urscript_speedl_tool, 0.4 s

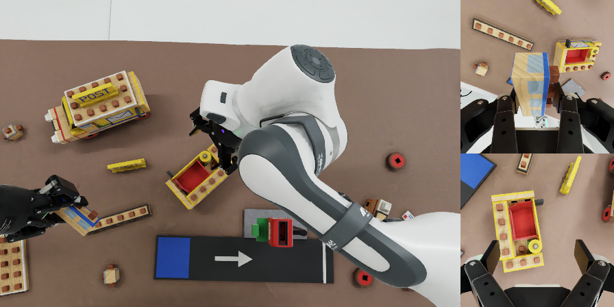R -45 660 108, -48 85 -21, -54 -10 84, 87. L -287 588 -19, 35 94 -3, 70 -24 68, 44. Camera 878, 2 99 15, 100 -2 0

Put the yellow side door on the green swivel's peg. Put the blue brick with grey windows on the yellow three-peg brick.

speedl(in_tool([0.091, -0.004, -0.062, -0.18, 0.42, 0.11]), a=5) # right
rq_move(1) # right
speedl(in_tool([-0.019, 0.064, 0.026, -0.21, -0.22, 0.35]), a=5) # left
rq_move(245) # left
